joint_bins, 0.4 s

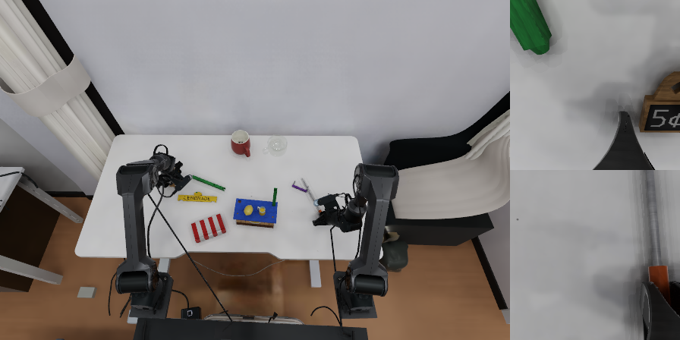R joints -7 138 -32 -21 -43 -9, 310 -285 14, 47 19 -86, 38 -93 0, 11. L joints 5 147 -91 23 28 111, 470 371 15, 17 20 -97, -80 60 -2, 45. Camera -135 -16 1090, 52 1 -85, 1 -100 -1

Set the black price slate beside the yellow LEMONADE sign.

128 128 128 128 128 128 0 127 115 134 124 135 121 117
